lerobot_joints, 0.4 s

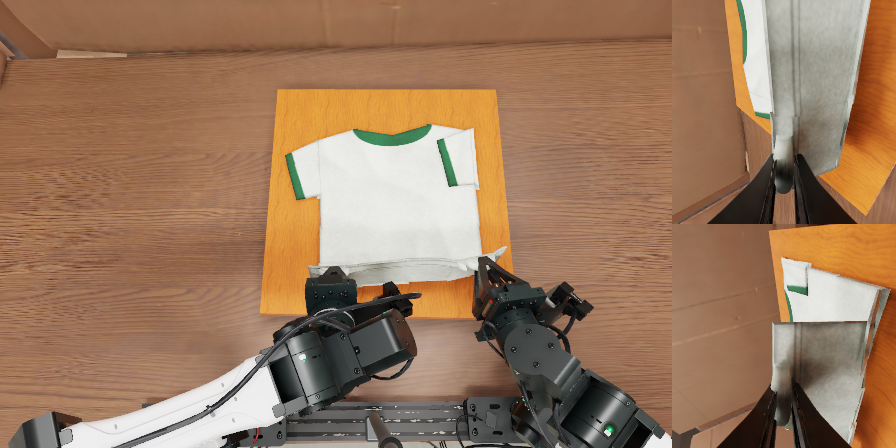R joints 47 21 23 -30 31 117, 211 -156 210, 91 20 -35, -38 12 -92, 11. L joints -68 68 52 -52 -46 29, 205 60 200, 76 0 -65, -65 -1 -76, 11. Camera 45 32 888, 33 3 -94, -2 -100 -4
{"right_j1.pos": 47.4, "right_j2.pos": 21.3, "right_j3.pos": 22.7, "right_j4.pos": -29.7, "right_j5.pos": 30.8, "right_j6.pos": 117.1, "right_grip.pos": 12, "left_j1.pos": -68.4, "left_j2.pos": 67.9, "left_j3.pos": 52.2, "left_j4.pos": -51.8, "left_j5.pos": -45.9, "left_j6.pos": 29.4, "left_grip.pos": 12}

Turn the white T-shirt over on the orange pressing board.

{"right_j1.pos": 45.5, "right_j2.pos": 27.9, "right_j3.pos": 26.5, "right_j4.pos": -42.8, "right_j5.pos": 20.8, "right_j6.pos": 118.2, "right_grip.pos": 0, "left_j1.pos": -72.6, "left_j2.pos": 67.6, "left_j3.pos": 46.7, "left_j4.pos": -51.3, "left_j5.pos": -42.3, "left_j6.pos": 23.3, "left_grip.pos": 0}
